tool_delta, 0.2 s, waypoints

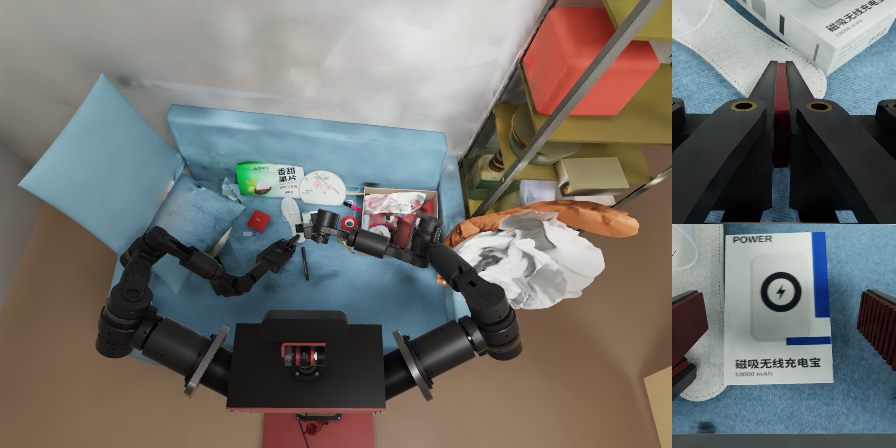R -64 1425 738, -9 81 58, 99 -1 16, 85. L -136 1466 687, 43 53 74, 86 0 -51, 0. Camera 1491, 2 89 46, 100 -2 0

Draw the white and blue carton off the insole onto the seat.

R499500502500500500501 L498500500500499500500
